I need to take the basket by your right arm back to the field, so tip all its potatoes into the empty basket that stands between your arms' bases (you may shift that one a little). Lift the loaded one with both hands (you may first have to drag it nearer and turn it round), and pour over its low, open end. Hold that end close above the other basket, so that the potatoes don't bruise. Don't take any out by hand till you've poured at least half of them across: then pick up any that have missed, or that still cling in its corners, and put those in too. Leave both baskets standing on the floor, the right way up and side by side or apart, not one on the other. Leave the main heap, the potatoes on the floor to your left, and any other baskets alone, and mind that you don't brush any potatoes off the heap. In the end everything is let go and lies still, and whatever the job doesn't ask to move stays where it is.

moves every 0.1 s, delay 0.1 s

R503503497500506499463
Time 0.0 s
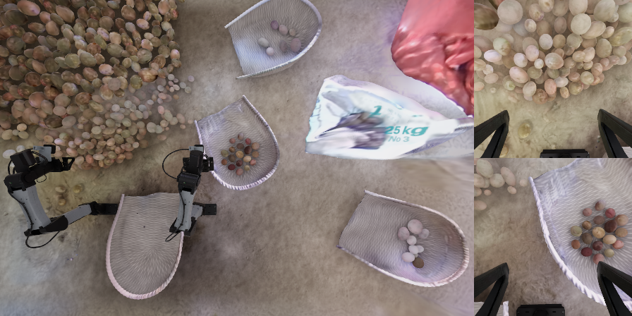C583 R452781288502589545600497502098 L275782286501589546600500499098

R506506494501511499463
R509509489502519498480
R511507487504524497500
R513505487506527497500
R515505488506529497500
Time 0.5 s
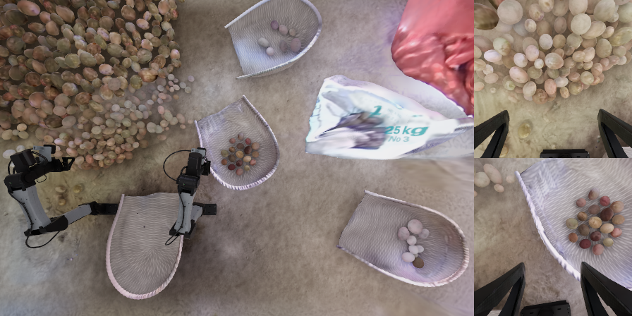C583 R454786284510590543599495487062 L275782286501589546600500499098

R517507489506531497500
R517508489505531496500
R517509488506532496500
R518508487506532496500
R518508487506532495500
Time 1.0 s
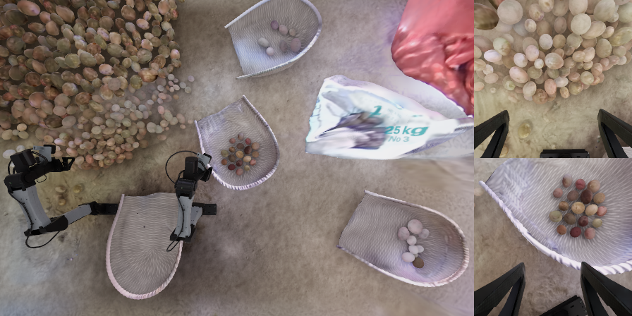C583 R458791279528588539589491455062 L275782286501589546600500499098

R518507487507532495500
R517509486506532495500
R518509485506532495500
R518509485506532495500
R517510484506532494500
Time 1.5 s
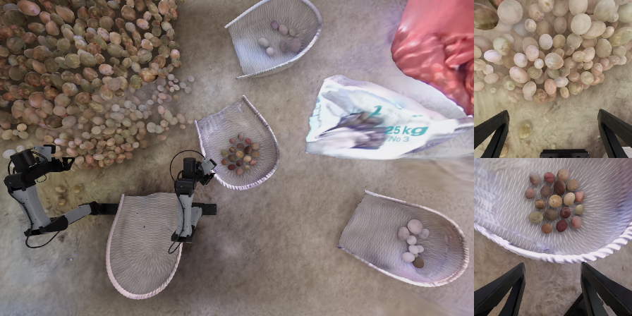C583 R464796274545585528565490425062 L275782286500589546600500499098

R516511482505532494500
R516512481504532494500
R517513481503532494500
R516514481502531494500
R516514481502531494500
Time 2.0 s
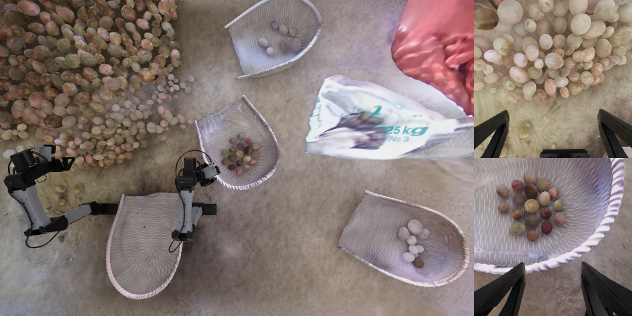C583 R467801269555582516538492408062 L275782286500589546600500499098

R516514480502531493500
R516513479502531493500
R516513478501532493500
R516513478501531493500
R515514478500531493500
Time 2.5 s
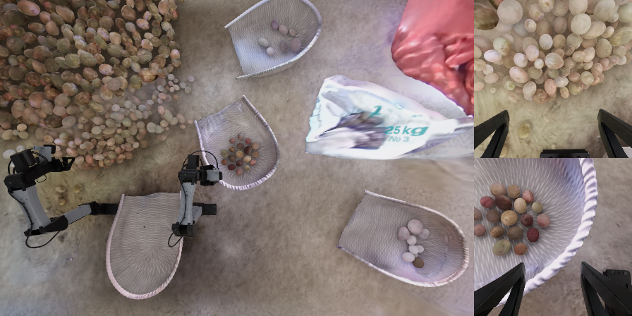C583 R472809265560580496499496400062 L275782286500589546600500499098

R511508481499522494500
R510506481499521494500
R510505482499519494500
R510506481497519494500
R508504483496514495500
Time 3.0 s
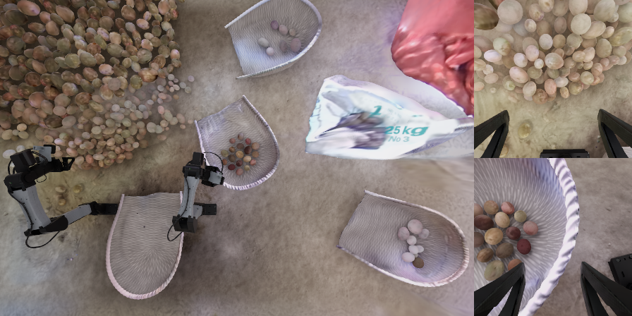C583 R474813262560579485475500403062 L275782286500589546600500499098

R507503484496512495500
R507502483496511495500
R507504482495512495500
R507504482494512496500
R506503483494512496500
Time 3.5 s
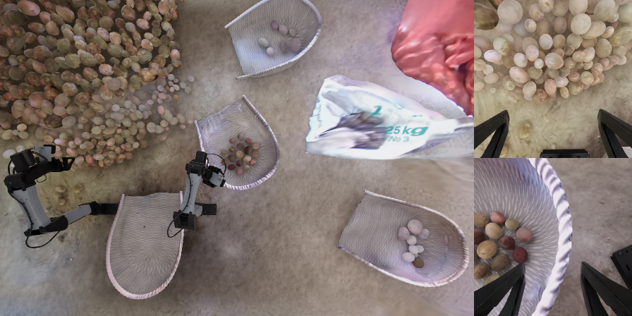C583 R476816261558578477461502408062 L275782286500589546600500499098

R505500485494508496500
R503498486494505497500
R503497486494503497500
R503496486494502497500
R502496486493502498500
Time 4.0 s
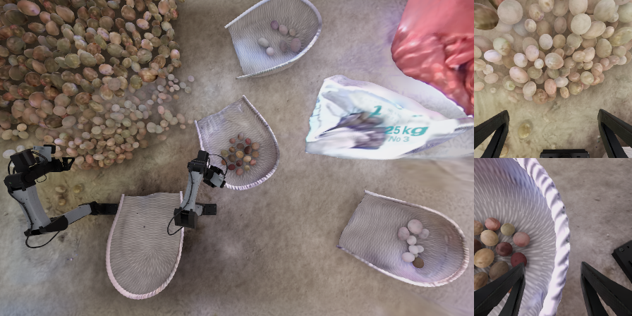C583 R477817260557578474454504411062 L275782286500589546600500499098

R502496487493501498500
R502496488494501498500
R502497492495500498500
R502499495497500499500
R501500498
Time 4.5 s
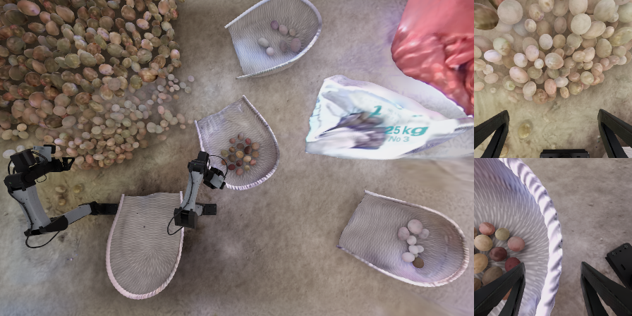C583 R477816257558575469453500412062 L275782286500589546600500499098

hold
hold
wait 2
R502510499500502500500
R504518497500505500500
R506523497501506500500
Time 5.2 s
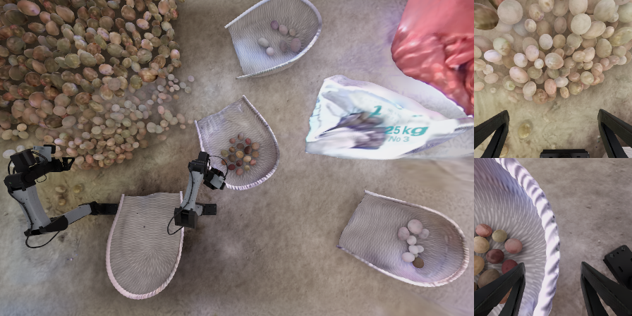C583 R477818255558574466452497412062 L275782286500589546600500499098

R505519501503505499500
R504515504505504499500
R504512506505503499500
R504512505505503499500
R504511504504503499500
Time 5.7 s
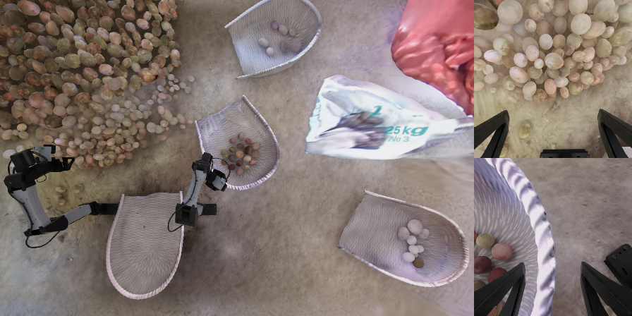C583 R479825253556574462447496415062 L275782286500589546600500499098

R503511504504503500500
R503510504504502500500
R503510504504502500500
R502507504503501500460
R501505505503501500460
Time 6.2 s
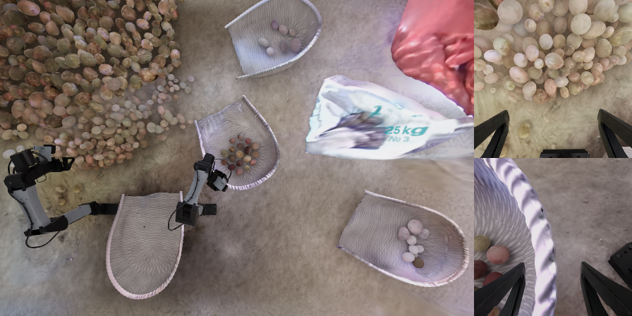C583 R480828252555574461445497416043 L275782286500589546600500499098

R500503505503501500460
R497502499500501502478
R497502499499500503479
R497502499499499503479
R497502499499499503479
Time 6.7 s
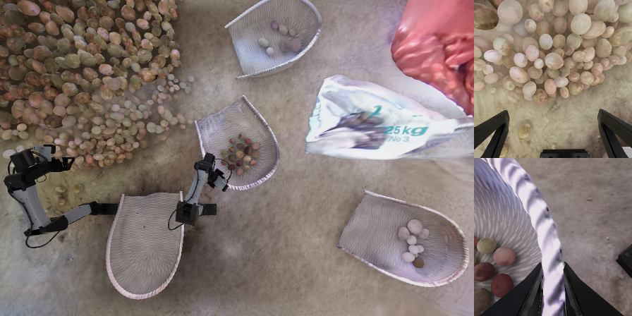C583 R481828254557573463444502417021 L275782286500589546600500499098

R497502499499499503490
R497502499499499503490
R497502499499499503490
R497502499499499503490
R497502499499499503490
R497502499499499503490
R497502499499499503490
R497502500499499503490
R505502496499495503490
R513502492499491503490
R526503487499485503490
R536503486499480502490
R530503492499483500490
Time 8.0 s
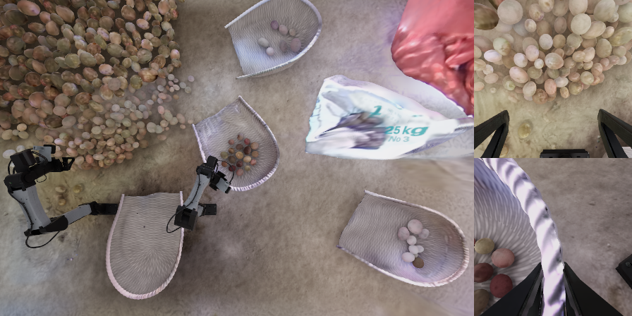C583 R485828250557575467448501415021 L275782286500589546600500499098

R500500500500500500490
R500500500500500500490
R491499506501504499490
R491500506502504499490
R492500506504503500490
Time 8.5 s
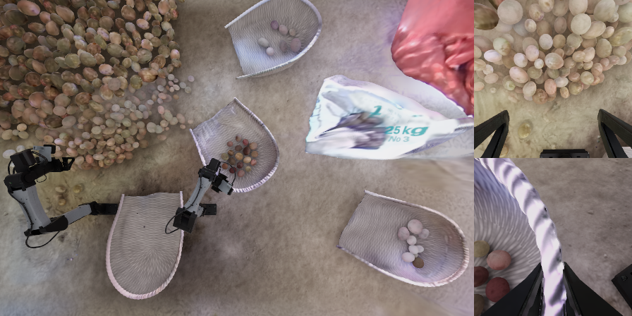C583 R487828248558573464451497413021 L275782286500589546600500499098

R493500505504503501490
R493501505505502501490
R493501506505502501490
R497491504505501502490
R501481503505500502490
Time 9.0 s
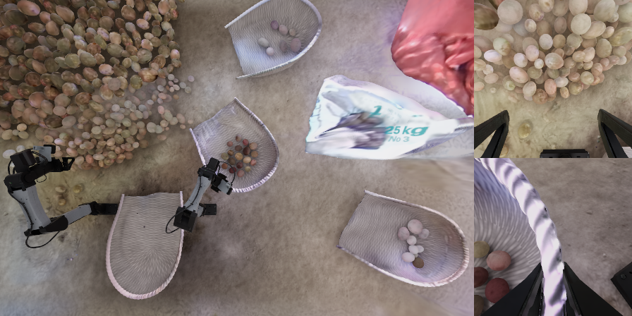C583 R486828248558573464450497413021 L275782286500589546600500499098

R514476499505495502490
R527471494504489501490
R540472490504484498490
R548473489503480495490
R548477493503480492490
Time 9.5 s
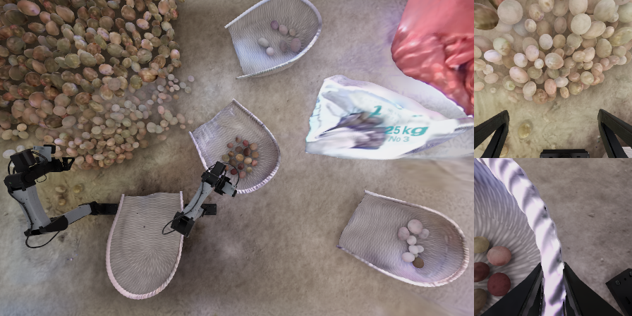C583 R491826245553579469456494410021 L275782286500589546600500499098

R552478498503478491490
R556478502504477490490
R559478504504475489490
R546478508504480489490
R547477512504479488490
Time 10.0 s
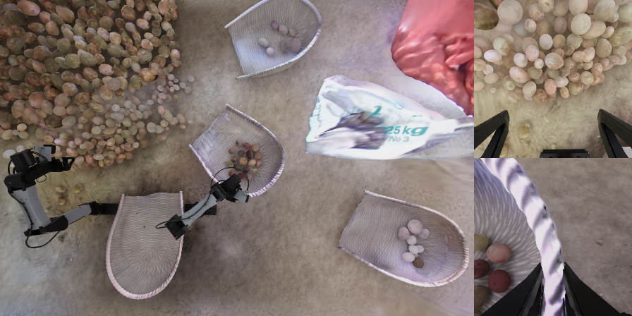C583 R508827238554582482475495403021 L275782286500589546600500499098

R552475514504478488490
R561476515505474489490
R551473519504477488490
R555470524505476486490
R559471527506475486490
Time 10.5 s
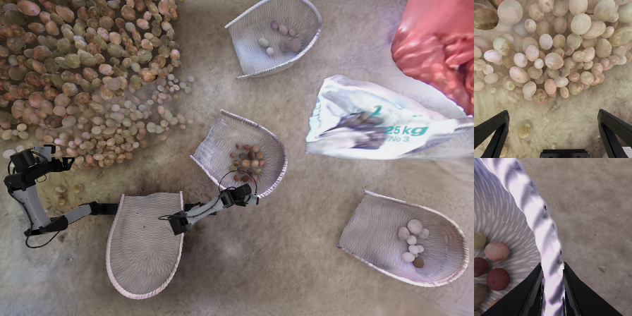C583 R518829235553584489487495401021 L275782286500589546600500499098

R568471530507472486490
R558471532508475485490
R544470534509480484490
R546471538510479484490
R557471543511476485490
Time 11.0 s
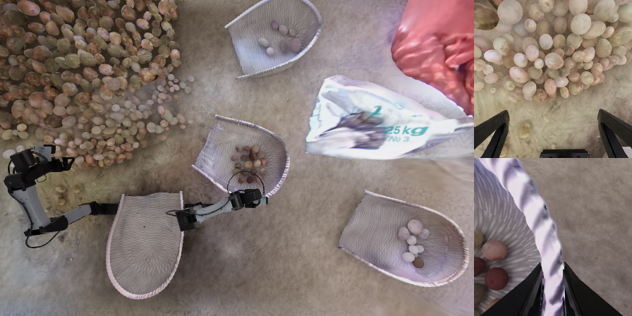C583 R529829234552585495501493400021 L275782286500589546600500499098

R554471542511476485490
R556472546513475485490
R543472542514480485490
R550472548515477485490
R554472554515475486490
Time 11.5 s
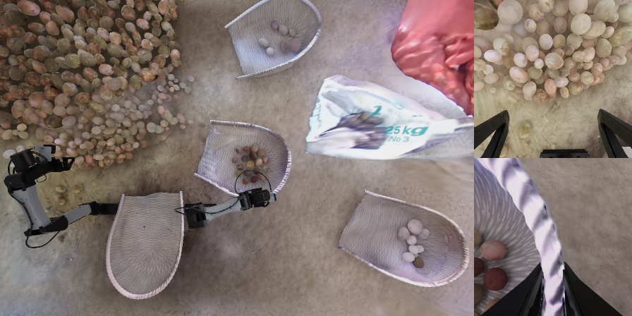C583 R540829237552586501516492402021 L275782286500589546600500499098

R549472551516478486490
R550473555517477487490
R537473548517482487490
R543474556517479488490
R500500500500500500490
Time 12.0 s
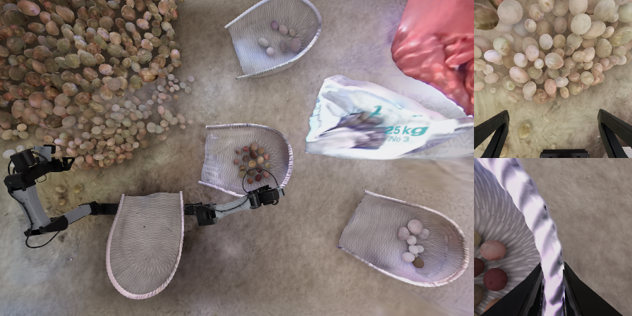C583 R551830243550586509531492405021 L275782286500589546600500499098

R500500500500500500490
R494500498
R496499500
R496499500
R496499500
R493482507503501492490
R490466514506499484490
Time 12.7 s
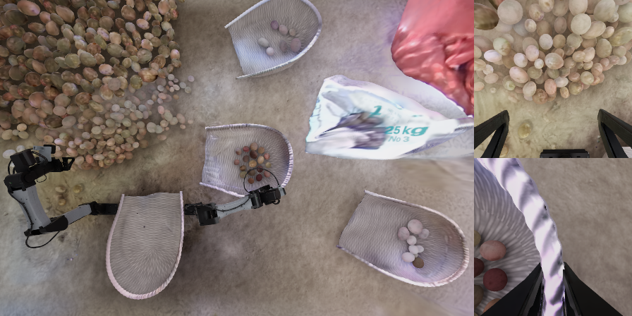C583 R552830243551585510533492406021 L275782286500589546600500499098

R496455517508496478490
R508445524511491472490
R528443536511483472490
R531446537510483475490
R540444543510479477490
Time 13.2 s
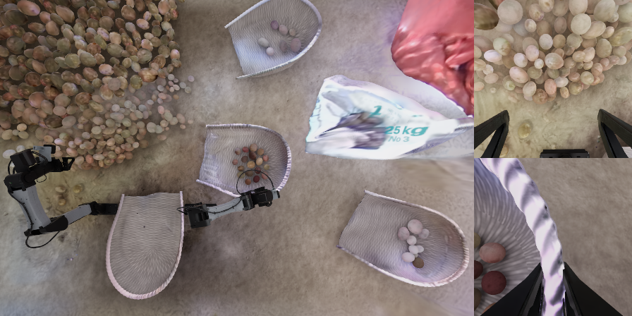C583 R546828240557582507526490404021 L275782286500589546600500499098

R540445543510480477490
R538445542510480477490
R532445538510482477490
R530445536510483477490
R542445545511478478490
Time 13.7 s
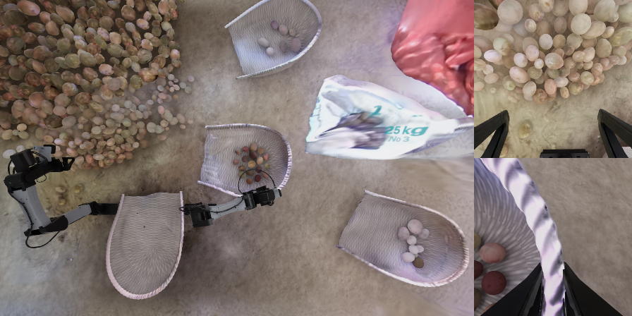C583 R548828242557582509529490405021 L275782286500589546600500499098

R542445545511478478490
R538447542511480478490
R538450544512479480490
R535452540511481482490
R544453549512477482490
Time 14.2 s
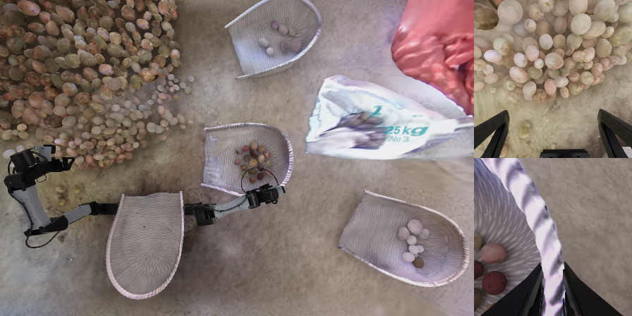C583 R556827247558580517539491409021 L275782286500589546600500499098

R535453543511480482490
R539453548512477483490
R531453542511480483490
R536453550512477484490
R536454555512475485490
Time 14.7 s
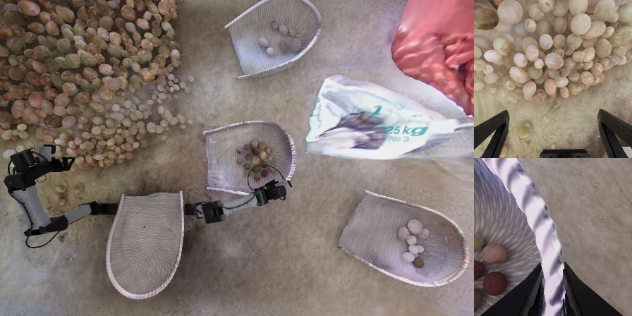C583 R564827255556579525549492413021 L275782286500589546600500499098

R531454550512477485490
R522454541512481485490
R519455545512480486490
R523456556512476487490
R522456554512477487490
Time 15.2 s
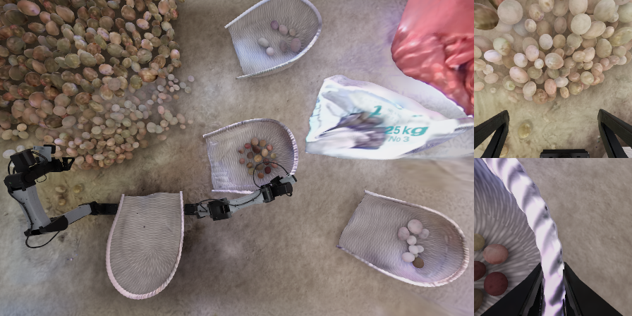C583 R572827263553578533560493420021 L275782286500589546600500499098

R514456545512480487490
R508459548512480488490
R509461559512476490490
R508462558512477490490
R502465564513475490490
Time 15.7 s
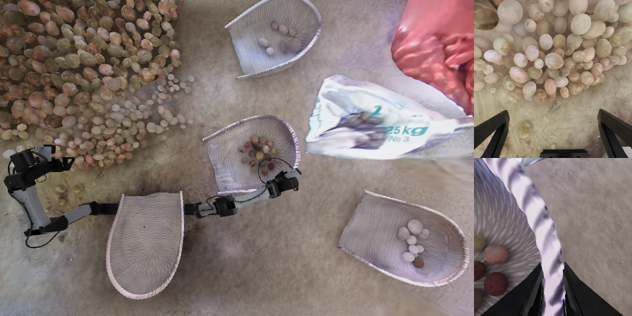C583 R577826271551576539567492426021 L275782286500589546600500499098

R494470567513474492490
R492474562512476493490
R485479569512474495490
R477483574511472496490
R477483568511474496490
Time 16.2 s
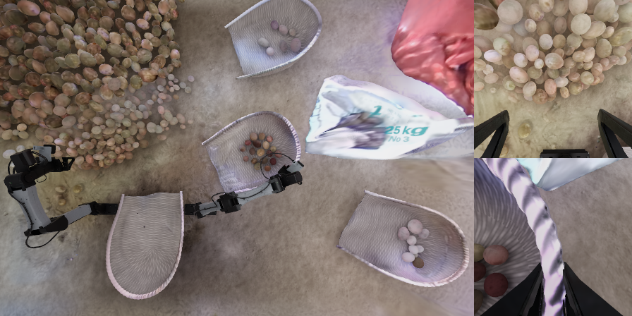C583 R580824282549574547576491435021 L275782286500589546600500499098

R477482559511476497490
R472483558511476497490
R471484559511475498490
R470484558511475498490
R472483553511477498490
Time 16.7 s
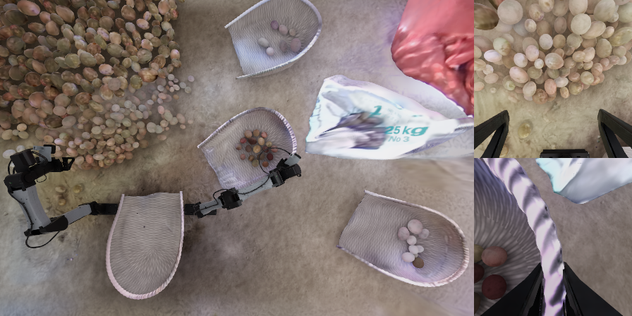C583 R577826292544574551581491443021 L275782286500589546600500499098

R471482551512477498490
R471482549512478498490
R472482546512479498490
R473483544512480499490
R473483542512481499490
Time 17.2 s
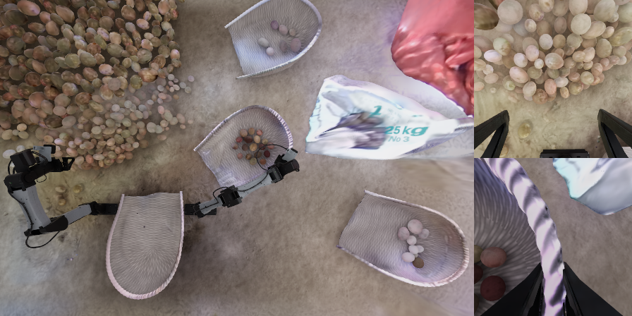C583 R573826299540573555586491450021 L275782286500589546600500499098

R474484541511481499490
R473485541511481500490
R473485541511481500490
R474485540511482500490
R475485538511482500490
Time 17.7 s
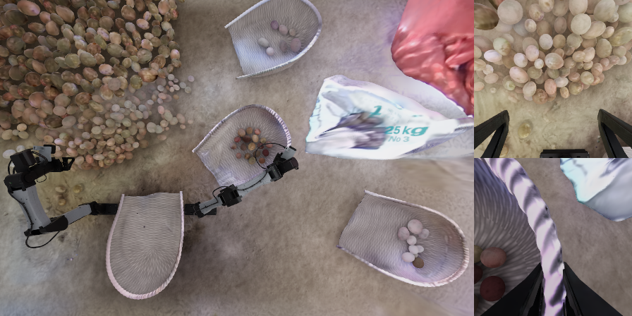C583 R571827301538573557588491452021 L275782286500589546600500499098

R476484535511483500490
R478484533511484500490
R479484532511484500490
R479484532511484500490
R479484532511484500490
R479484533511484500490
R479483532511484500490
R472484539511481500490
R466484546511477499490
R456484556511473500490
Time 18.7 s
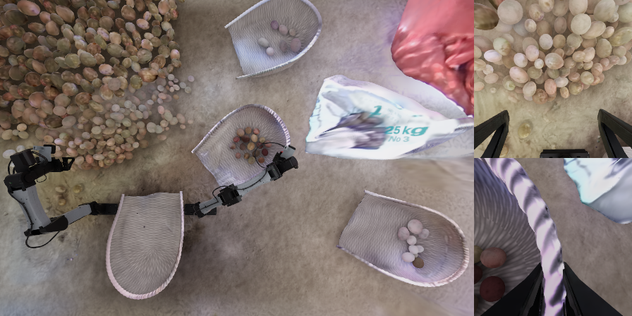C583 R571827302537573558588491454021 L275782286500589546600500499098

R447484566511469500490
R451484560511471500490
R447482560511471501490
R447480556512472502490
R446477554512473502490
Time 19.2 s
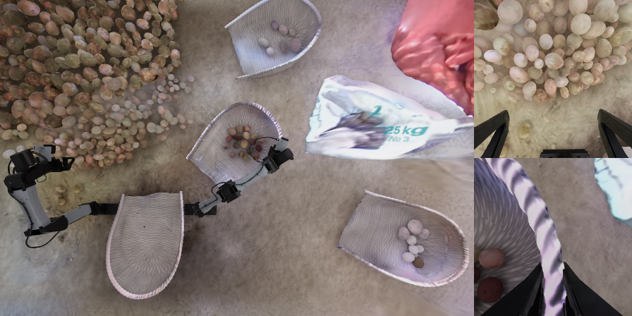C583 R561829315527573562595491469021 L275782286500589546600500499098

R445475553513473502490
R442473552513472502490
R439472551513472503490
R450472541513476503490
R448473538513477504490
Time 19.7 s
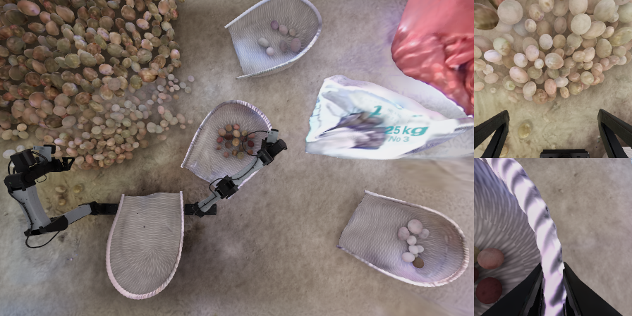C583 R547830327516574566599491487021 L275782286500589546600500499098

R446473536513477505490
R455472530513481505490
R448473530512479505490
R439473530512477506490
R445473526512480506490
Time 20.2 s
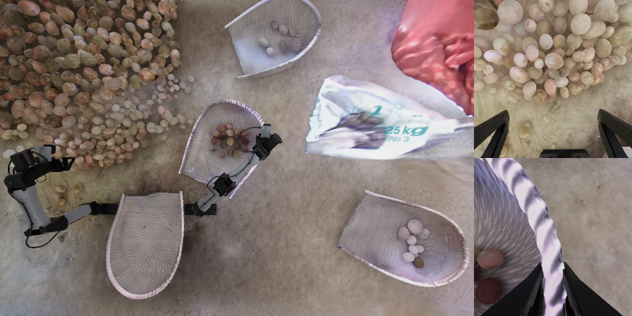C583 R538829334508573568600491498021 L275782286500589546600500499098

R437473524511478506490
R428472523511477506490
R433472521510478507490
R441472518510480507490
R438472514509480508490
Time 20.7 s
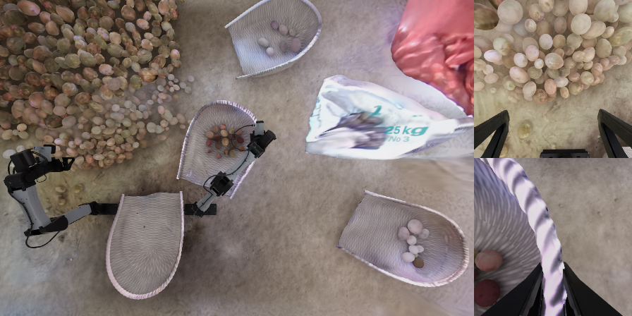C583 R528829339501571570599490509021 L275782286500589546600500499098

R435473508509481508490
R441473505508484508490
R438473506508482508490 L512502503500501498462
R436473507508482509490 L523504506501502496462
R442474505507484509490 L535507509501502493479
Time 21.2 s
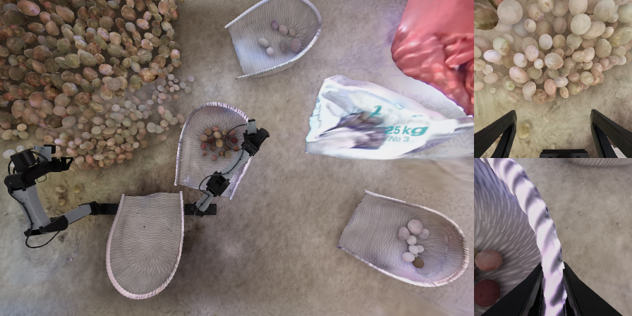C583 R517829341495571570598489518021 L276782286501589546600499498072

R448473504507485509490 L540509511501501491500
R454474504507487509490 L538508510502500491500
R461476502507489509490 L539507511503499490500
R465477501507490509490 L541507512503499489500
R468479502507490509490 L544506513503499488500
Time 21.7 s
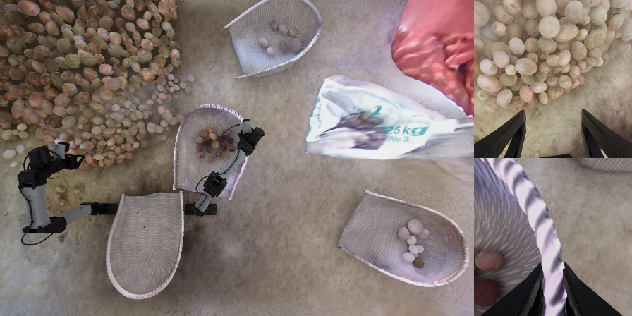C583 R511829341491571570597489523021 L292785290511588546599491493061

R469479503507490509490 L533503511503499490500
R472483502506492509490 L533505512502499490500
R475486501505493508490 L536507513502500490500
R479489500504495508490 L543511514501501489500
R479490500504495508490 L536510512500501491500
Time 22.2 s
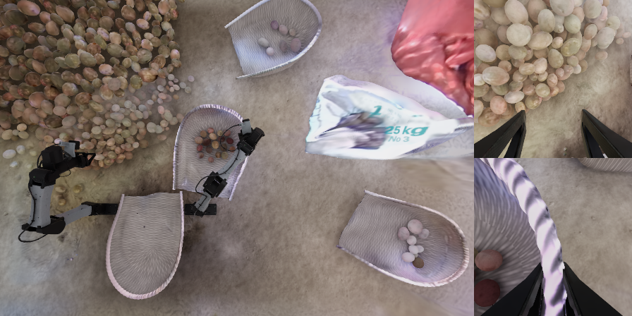C583 R510829341491571570597489523021 L306787293521584549598481490061

R484492498503497507490 L535510514500500491500
R490495496501500506490 L537510515501500490500
R495497495500502505490 L544512515501501489500
R495498495500502505490 L536511513501501491500
R496499494499503505540 L536510514501500491500
